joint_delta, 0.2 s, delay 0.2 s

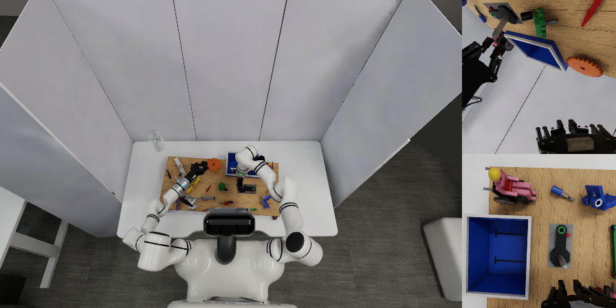R joints 74 109 -106 -42 -128 -88 309, 403 -56 179, 2 8 -100, -100 -1 -2, 20. L joints -16 -106 112 53 15 39 -253, 485 124 237, 78 -62 -11, 48 70 -53, 15. Camera -162 13 1510, 48 -2 -87, -1 -100 2

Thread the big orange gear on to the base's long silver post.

R474515526473540558400499 L395533502443499411446499
